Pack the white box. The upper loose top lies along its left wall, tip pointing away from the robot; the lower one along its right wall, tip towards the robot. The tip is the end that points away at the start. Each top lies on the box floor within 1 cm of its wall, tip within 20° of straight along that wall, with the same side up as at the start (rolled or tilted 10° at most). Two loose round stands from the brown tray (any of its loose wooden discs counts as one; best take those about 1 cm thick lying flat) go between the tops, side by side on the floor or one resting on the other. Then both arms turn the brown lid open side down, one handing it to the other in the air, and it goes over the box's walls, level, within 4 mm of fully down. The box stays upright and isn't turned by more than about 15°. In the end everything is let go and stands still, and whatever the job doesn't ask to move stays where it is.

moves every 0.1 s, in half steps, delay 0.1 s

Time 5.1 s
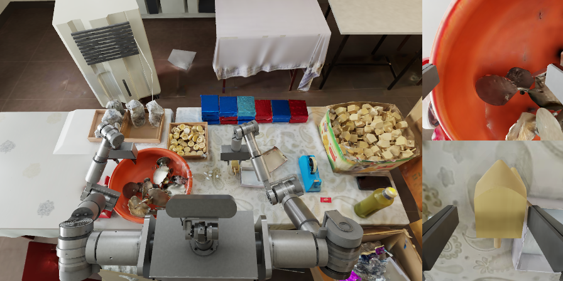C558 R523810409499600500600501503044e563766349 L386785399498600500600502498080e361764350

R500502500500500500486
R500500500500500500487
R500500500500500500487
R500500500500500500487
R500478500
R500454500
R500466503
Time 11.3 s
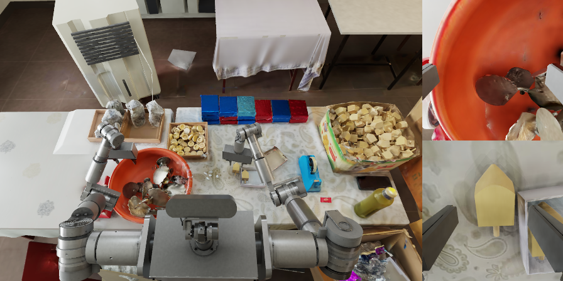C558 R526814409499600500598501478054e567769348 L386785399498600500600502498080e361764350

R503530497500492500500
R503526497500494500500
R502512499500498500468
R502506499499498498468
R503508495499498498484
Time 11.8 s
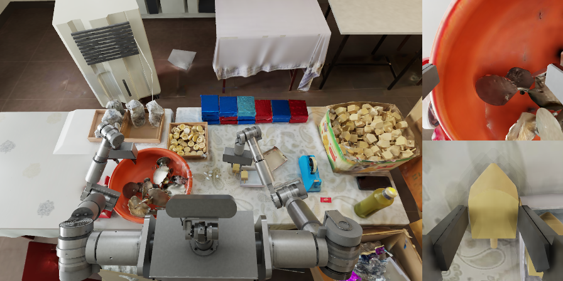C558 R526818409499600501598501482036e568771346 L386785399498600500600502498080e361764350

R502500496500500500488
R500502497500500500488
R502502499500500500488
R502474499
R502448499
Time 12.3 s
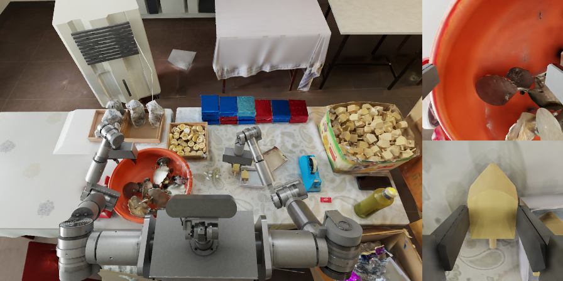C558 R527818408499600501599501483035e568770347 L386785399498600500600502498080e361764350

R501436502e505476527
R498432504e505472530
R502458506502458499490
R501486504502418499490
R505498503502410499490
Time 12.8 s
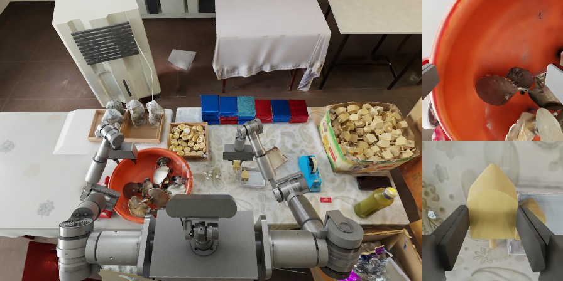C558 R526806407499600500600501506035e570766352 L386785399498600500600502498080e361764350

R505500503500410500490
R507500505502410499490
R505500503502410499490
R505500503502408499490
R504498505502408499490e514490509
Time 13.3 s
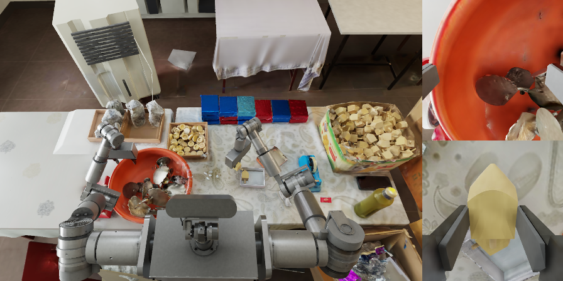C558 R526806407499600500559501581035e578763356 L386785399498600500600502498080e361764350

R504498505502410499490e509492508
R500500500500410500490
R504500502502410499490
R507500505502410499490
R505500503502410499490
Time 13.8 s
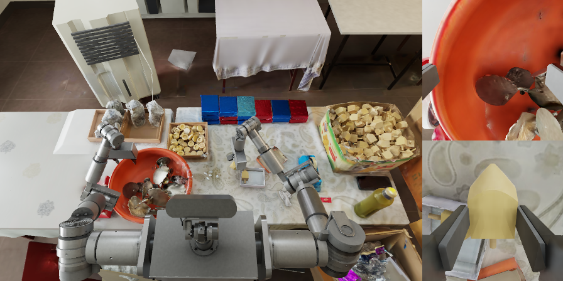C558 R526806407499600500474500597035e582760360 L386785399498600500600502498080e361764350

R505498503502410499490e505494506
R504492505500450497490e490502498
R497488500498490501490
R496492498
hold
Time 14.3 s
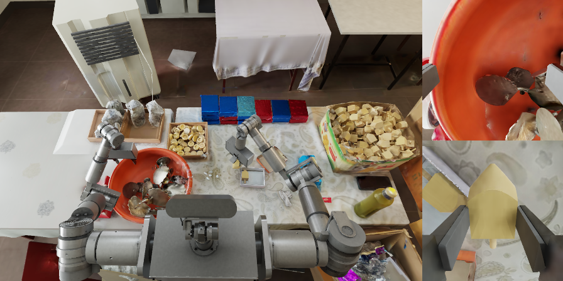C558 R528804408500600500432500574035e584758361 L386785399498600500600502498080e361764350

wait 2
R504500499500498497490e500500500
R513502494500490494490e502506496
R525506489499478493490e503512492
R537508481499468490490e507518486
R544508477497462487490e508520485
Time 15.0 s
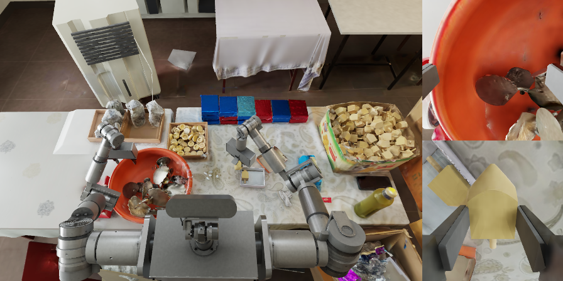C558 R531805406504600500423503564035e584760360 L386785399498600500600502498080e361764350

R550508475495458486490e508522482
R553508472494456484490e510524481
R553506470492456485490e511524479
R552504471491458487490e511524479
R547504472491464487490e510520481
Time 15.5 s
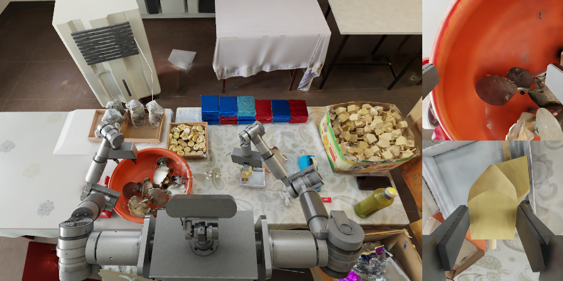C558 R544806399518598500405518527035e586765356 L386785399498600500600502498080e361764350

R537502476491472489490e507518483
R528502481493478492490e505514488
R516502488496488495490e505508490
R507500496e502504496
hold
